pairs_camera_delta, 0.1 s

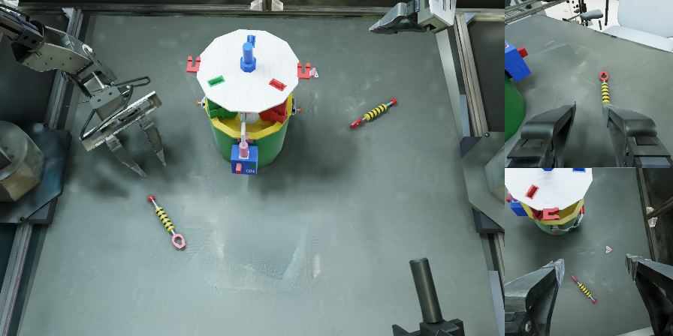R 178 -231 684, -60 17 78, 9 -96 28, 63. L -177 -3 851, 54 83 13, -81 55 -20, 33. Camera 836, -1 -44 -90

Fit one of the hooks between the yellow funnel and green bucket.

R: position x=+28 y=+5 z=+8 rotation rx=-5.3 ry=-1.0 rz=-1.0 grip=+1 | L: position x=-16 y=+30 z=+17 rotation rx=-1.4 ry=-2.3 rz=+2.2 grip=+1
